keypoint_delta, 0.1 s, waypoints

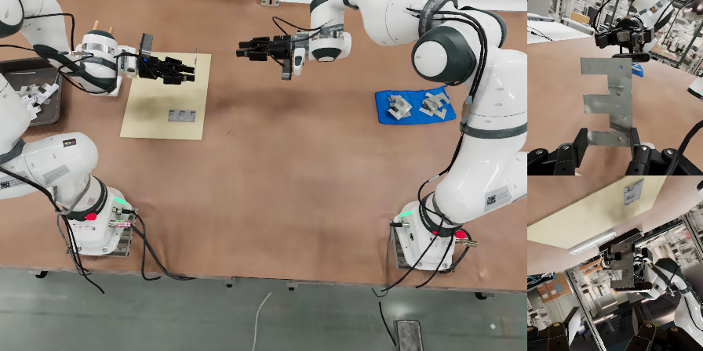R -65 856 801, -99 12 5, -9 -42 -90, 63. L -236 932 757, 96 29 4, 14 -34 -93, 51. Camera 1067, 2 93 37, 100 -2 0

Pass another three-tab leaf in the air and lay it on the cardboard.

R573491488506522502503532488 L454460474456597508459568476
